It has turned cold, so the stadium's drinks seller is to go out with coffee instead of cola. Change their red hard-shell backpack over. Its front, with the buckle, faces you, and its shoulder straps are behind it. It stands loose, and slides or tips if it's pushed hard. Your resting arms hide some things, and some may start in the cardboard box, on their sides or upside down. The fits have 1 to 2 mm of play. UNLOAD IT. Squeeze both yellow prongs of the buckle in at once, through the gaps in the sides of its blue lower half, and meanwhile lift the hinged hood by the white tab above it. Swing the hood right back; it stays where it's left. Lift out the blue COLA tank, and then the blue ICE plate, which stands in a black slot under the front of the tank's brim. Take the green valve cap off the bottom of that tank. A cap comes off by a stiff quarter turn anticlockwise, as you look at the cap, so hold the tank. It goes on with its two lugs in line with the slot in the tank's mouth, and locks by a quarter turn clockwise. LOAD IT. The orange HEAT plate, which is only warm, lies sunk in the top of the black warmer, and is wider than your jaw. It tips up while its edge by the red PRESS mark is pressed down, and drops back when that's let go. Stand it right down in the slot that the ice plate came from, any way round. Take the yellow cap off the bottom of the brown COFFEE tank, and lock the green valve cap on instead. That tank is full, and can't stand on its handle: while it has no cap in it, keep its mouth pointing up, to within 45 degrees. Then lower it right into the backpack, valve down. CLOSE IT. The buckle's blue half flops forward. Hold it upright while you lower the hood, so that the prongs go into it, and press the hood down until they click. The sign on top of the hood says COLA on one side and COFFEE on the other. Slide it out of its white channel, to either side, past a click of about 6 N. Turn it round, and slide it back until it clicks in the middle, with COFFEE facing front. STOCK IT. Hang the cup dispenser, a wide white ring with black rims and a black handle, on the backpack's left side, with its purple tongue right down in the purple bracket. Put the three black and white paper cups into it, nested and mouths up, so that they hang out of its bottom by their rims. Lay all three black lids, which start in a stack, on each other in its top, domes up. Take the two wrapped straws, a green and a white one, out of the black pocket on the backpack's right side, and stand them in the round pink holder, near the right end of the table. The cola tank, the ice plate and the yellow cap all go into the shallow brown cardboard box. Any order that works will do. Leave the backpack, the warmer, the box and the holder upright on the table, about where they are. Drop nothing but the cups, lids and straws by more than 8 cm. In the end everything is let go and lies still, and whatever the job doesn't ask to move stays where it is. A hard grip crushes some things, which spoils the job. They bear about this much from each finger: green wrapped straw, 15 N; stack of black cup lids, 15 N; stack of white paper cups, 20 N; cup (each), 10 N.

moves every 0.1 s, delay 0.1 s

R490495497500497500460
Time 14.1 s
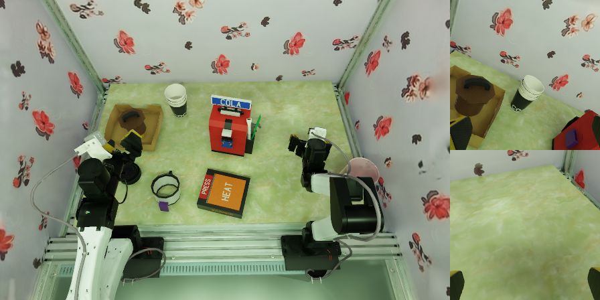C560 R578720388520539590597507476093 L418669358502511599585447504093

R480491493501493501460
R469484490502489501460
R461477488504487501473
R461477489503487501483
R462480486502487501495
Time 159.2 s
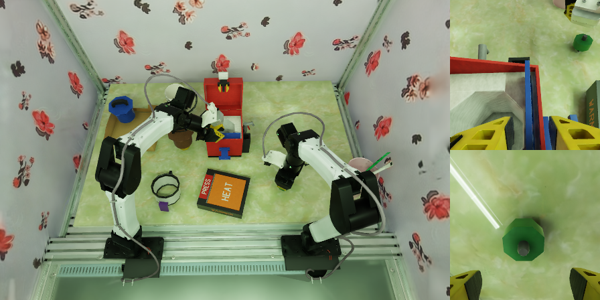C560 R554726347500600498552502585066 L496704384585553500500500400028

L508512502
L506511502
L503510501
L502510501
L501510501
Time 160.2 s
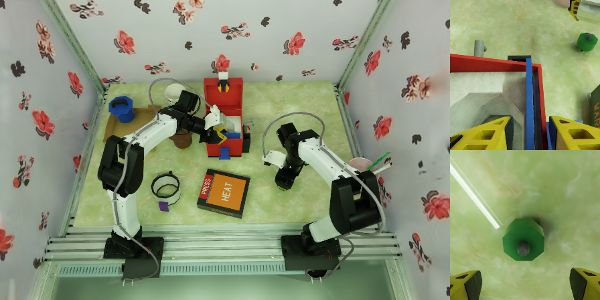C560 R554726347500600498552502585066 L498707384585552501502499400028

hold
hold
hold
L499500500499500500472
L499500500499500500472
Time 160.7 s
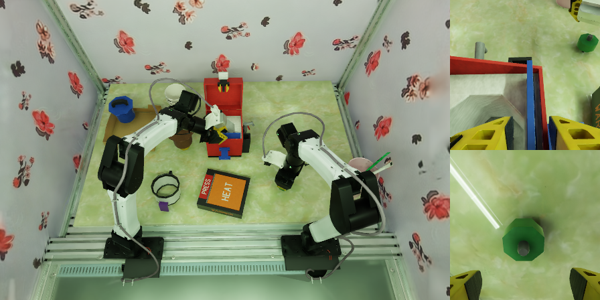C560 R554726347500600498552502585066 L498707384585552501502500400007

L499500500499500500490
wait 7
L499493499
L499485499
L500471499
L500457499
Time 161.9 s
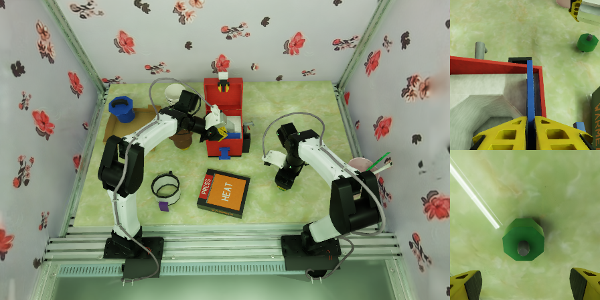C560 R554726347500600498552502585066 L498705384585553501502498400005

L500443499
L500433498
L500431497
L500435497
L500449497502501498496
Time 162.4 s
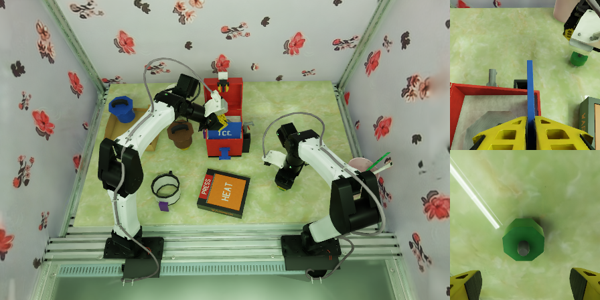C560 R554726347500600498552502585066 L498684385585553501502498400005

L499463497
L497465494500500498496
L494460492499498498496
L483458496498492495496
L471459502498487493496
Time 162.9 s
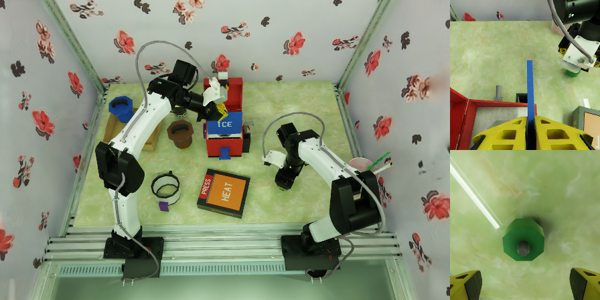C560 R554726347500600498552502585066 L497675385585553502506495400005

L466465504498486493496
L460462507500485492496
L461460509503485491496
L465463508504486490496
L463467509504486490496
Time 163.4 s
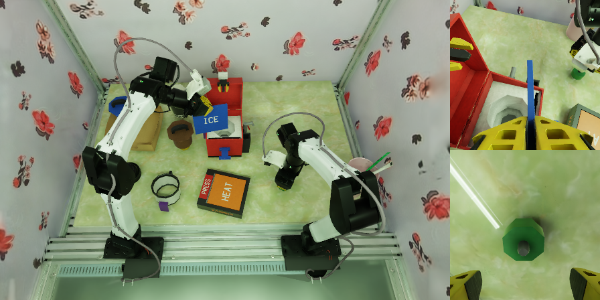C560 R554726347500600498552502585066 L482673389584552514526484405005

L463470511504486490496
L464470511505486491496
L462472510505486491496
L462473509505486491496
L464472508506487492496
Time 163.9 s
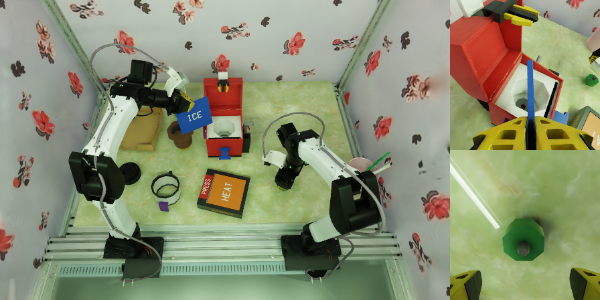C560 R554726347500600498552502585066 L465675395582549529546473415005

L463474508506486492496
L462476508506486492496
L465477506506487492496
L464477508506486493496
L464478508506486493496
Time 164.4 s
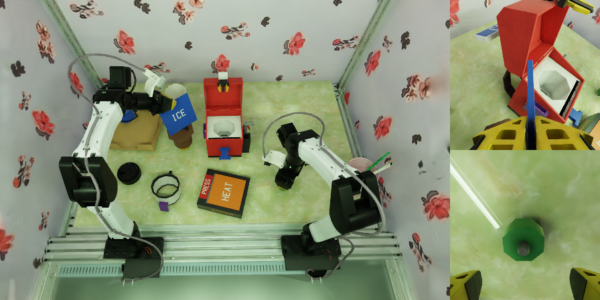C560 R554726347500600498552502585066 L449679400577548542561463430005

L467478507507487494496
L465479508507486494496
L463480508507485495496
L466479508507486496496
L463480509507485496496
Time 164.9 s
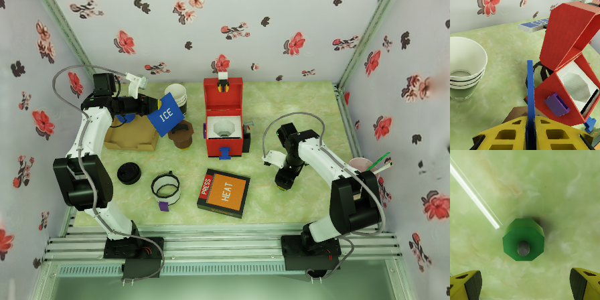C560 R554726347500600498552502585066 L436684403572547552570454445005

L462481510507485497496
L463483509507485498496
L460484509507484498496
L458486509507483499496
L459486509507483499496
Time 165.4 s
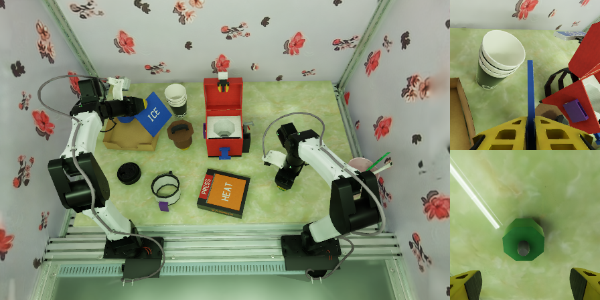C560 R554726347500600498552502585066 L420689405563546563576446464005

L457486509507483500496
L456487510507482500496
L457489509506483500496
L456495509506482500496
L456500509506482500496
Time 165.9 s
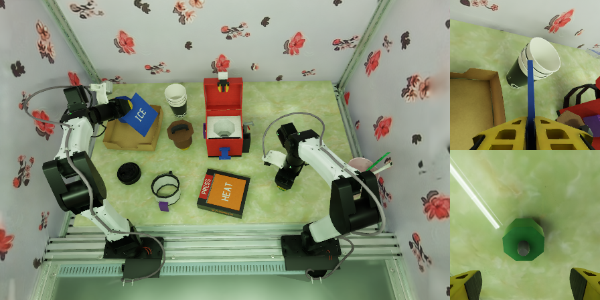C560 R554726347500600498552502585066 L406691406552546572579442480005

L457504509505483500496
L466512509506485500496
L476518509507487500496
L484521508507489501496
L486511510508491502496
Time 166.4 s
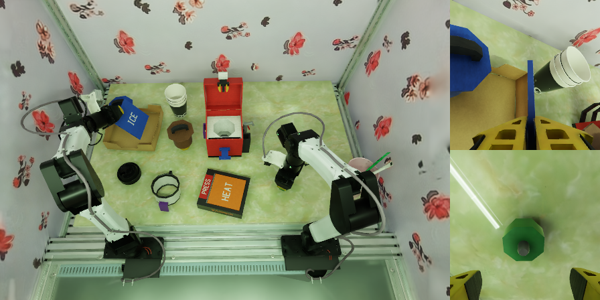C560 R554726347500600498552502585066 L398704405542547577577436497005

L489501512510494504496
L493494511511496506496
L497495509511497506496
L498497508509497505496
L498497508509498505496
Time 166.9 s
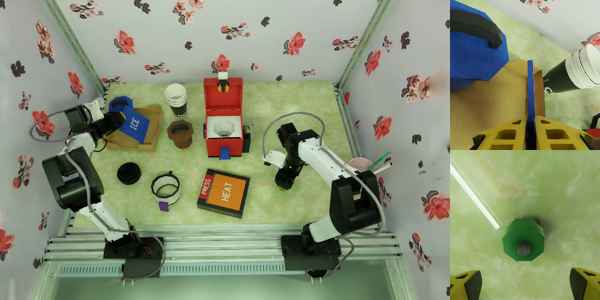C560 R554726347500600498552502585066 L396710406539546580577436500005

L499495509509498505496
L501494508509499505496
L502496507508499506496
L503498506507500506496
L502498506506500506496
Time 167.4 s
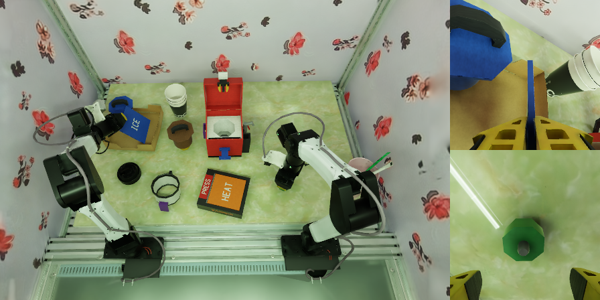C560 R554726347500600498552502585066 L397713406538545581576435500005

L500494506507500505496
L499489506508499506496
L499488506508499506496
L498488506508500506496
L499487507508500505496
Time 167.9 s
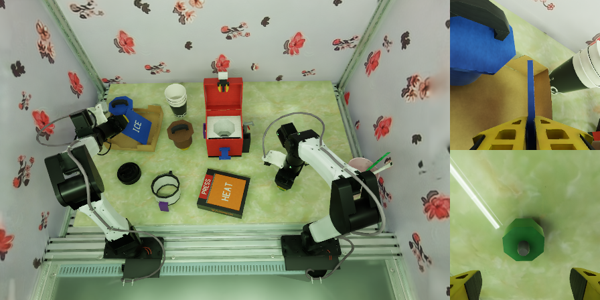C560 R554726347500600498552502585066 L397714406537545581577436500005

L499487506507500505496
L499488505506500504496
L499490503505500503496
L499491502504500503496
L499493501502500502496
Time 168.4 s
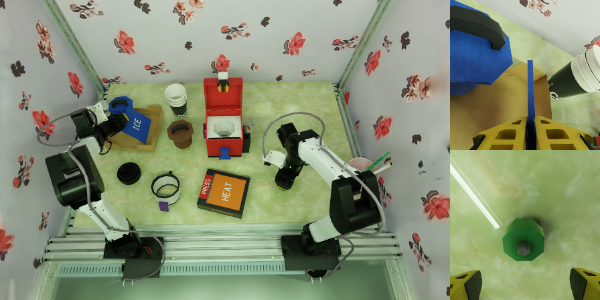C560 R554726347500600498552502585066 L397712408536542583579438497005

L499493500
L500494500
L500494500
L500494500
L500494500
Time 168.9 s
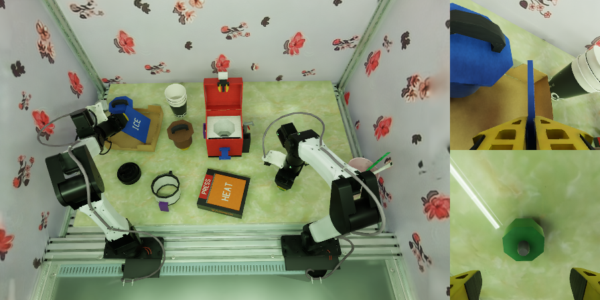C560 R554726347500600498552502585066 L397712408536542583579439497005

L500496500
L500498500
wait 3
L502511500499501495496
L504519500499502492496
L504523500499502490496
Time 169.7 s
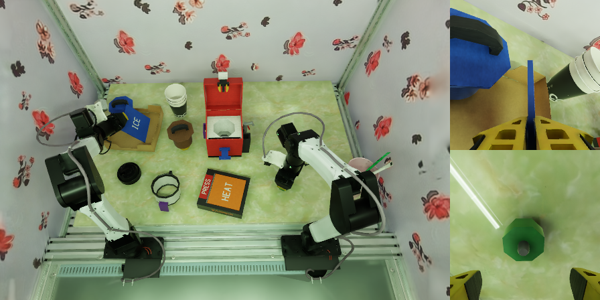C560 R554726347500600498552502585066 L397711408536541584579439496005

L505529499498502489496
L505536498496502489496
L506536496496502489496
L505532497497502490496
L504527496497502491496
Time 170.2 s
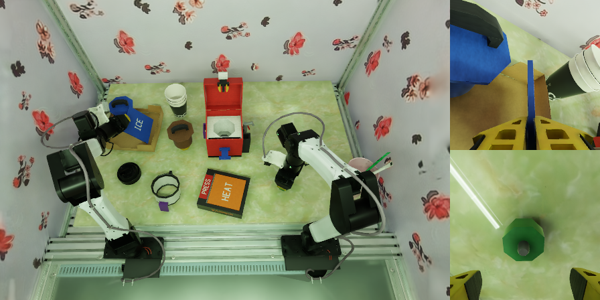C560 R554726347500600498552502585066 L399716409540538583575434494005

L504525497498502492496
L504525496498501493496
L505528496497501494496
L505530495496501494496
L504527495496501495496
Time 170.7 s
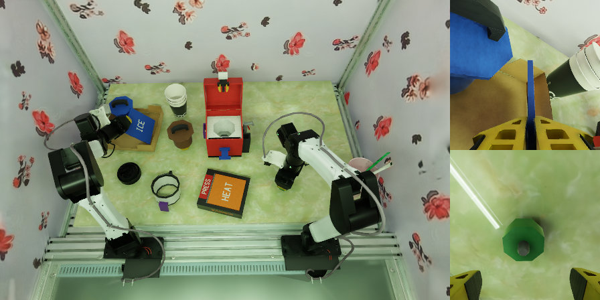C560 R554726347500600498552502585066 L399718409541537583574433493005

L504524495497501495496
L504522495497501495496
L504522495497501495496
L504522495496501495496
L504523495496501494496
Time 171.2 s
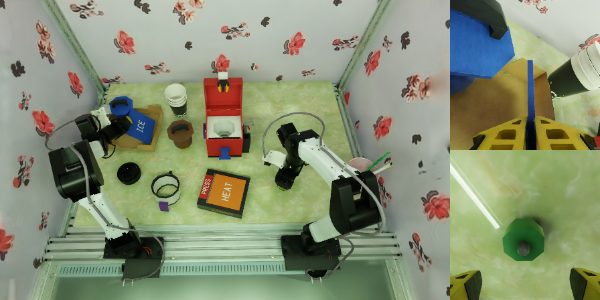C560 R554726347500600498552502585066 L399720409542537583573432493005

L504520495496501495496
L503511497498500496496
hold
L499496501
L499497501
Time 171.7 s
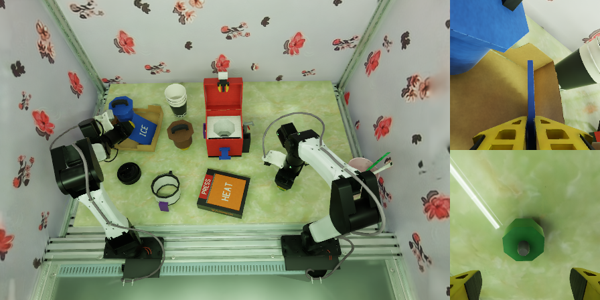C560 R554726347500600498552502585066 L400724408544537582570429495005

hold
hold
hold
L499500500499500501522
L499500500499500501522
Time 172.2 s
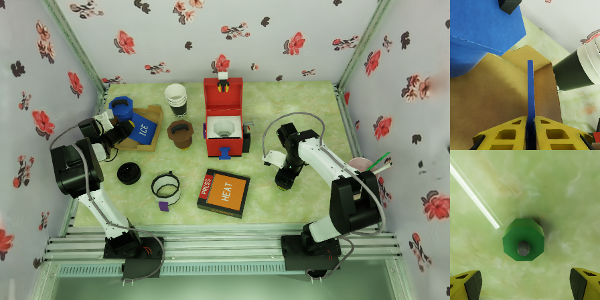C560 R554726347500600498552502585066 L400724408544537582570429495010

L499500500499500501516
hold
hold
hold
hold
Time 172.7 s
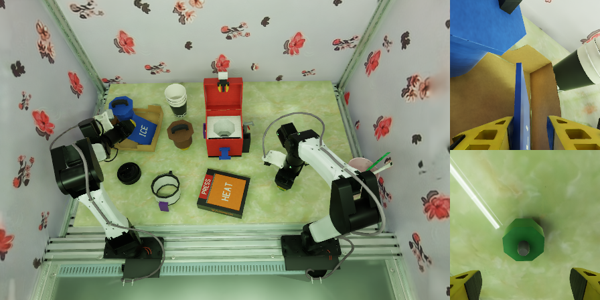C560 R554726347500600498552502585066 L401724408544537582570429495025

hold
L499498501
L499497502
L499496502
L498496502
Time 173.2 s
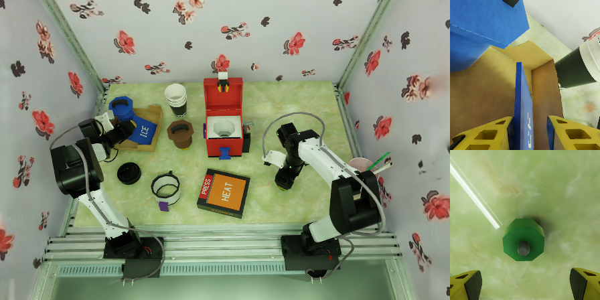C560 R554726347500600498552502585066 L401725407544538581570429496025

L498497502
L499497502
L499497501
L499498501
L499498501
L499498501
L499498501
L499498501
L500498500
L500498500
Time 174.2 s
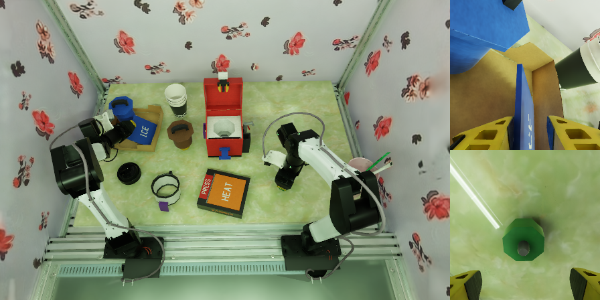C560 R554726347500600498552502585066 L400725407543538582570429496025

L500498500
L500498500
L500498500
L500498500
L500498500
L500498500
hold
L500498500
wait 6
R496499500498503502500 L497498494
R493498500495506505500 L494495488
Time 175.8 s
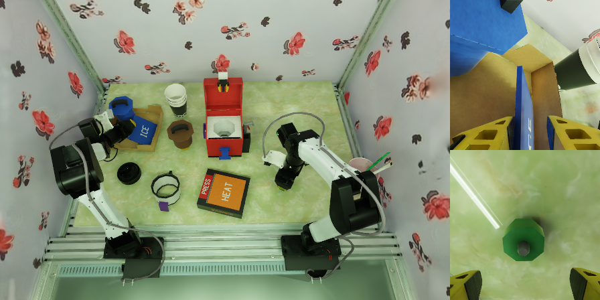C560 R554726347499600498552502585066 L400723408543537582571430495025

R487497501491510508460 L490490475
R482495501488514511460 L486490463
R485495499489512509477 L491500465495501497500
R485495495488513509500 L508505464489503498500
R485495494487513509500 L525509461484504500500
